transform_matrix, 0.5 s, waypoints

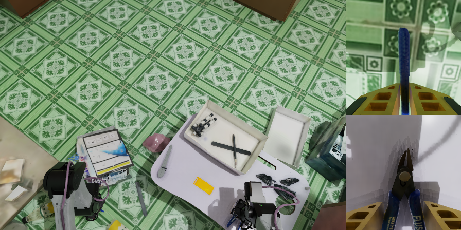R 253 -274 285, 2 1 -100, -42 -91 -2, 39. L 189 373 53, 6 18 -98, 94 -33 0, 8. Camera 159 -15 1321, 42 7 -91, 17 -99 0
right matrix: 0.905 -0.425 0.021 0.253 -0.425 -0.905 0.013 -0.274 0.013 -0.020 -1.000 0.285; gripper: 0.039
left matrix: 0.329 0.942 0.062 0.189 0.925 -0.335 0.178 0.373 0.188 -0.001 -0.982 0.053; gripper: 0.008

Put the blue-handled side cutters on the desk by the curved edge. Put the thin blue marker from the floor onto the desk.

right matrix: 0.905 -0.425 0.029 0.257 -0.425 -0.905 -0.012 -0.278 0.031 -0.001 -1.000 0.275; gripper: 0.036
left matrix: 0.329 0.942 0.058 0.188 0.925 -0.334 0.180 0.370 0.189 -0.005 -0.982 0.060; gripper: 0.004
